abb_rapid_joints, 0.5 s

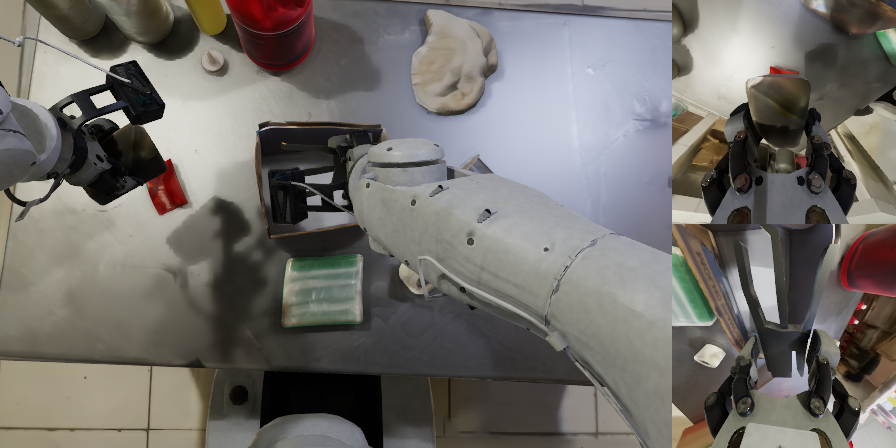R joints -128 92 119 -102 8 -11 18, 443 -28 169, 30 21 -93, 94 11 33, 68. L joints 121 67 -96 -99 -27 -29 -26, 433 282 203, 10 -14 -99, -80 -60 0, 59. Camera 299 2 861, 9 -2 -100, 2 -100 2
T_ROB_R: MoveAbsJ [-128.3,92.5,118.5,-101.6,8.1,-11.3,17.6], vmax, fine, tool0;
T_ROB_R: g_MoveTo 68.0;
T_ROB_L: MoveAbsJ [120.8,67.2,-95.8,-99.2,-27.2,-29.0,-25.6], vmax, fine, tool0;
T_ROB_L: g_MoveTo 58.7;

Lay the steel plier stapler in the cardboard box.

T_ROB_R: MoveAbsJ [-129.6,94.1,119.0,-98.3,4.4,-14.0,15.9], vmax, fine, tool0;
T_ROB_R: g_MoveTo 26.6;
T_ROB_L: g_MoveTo 18.0;
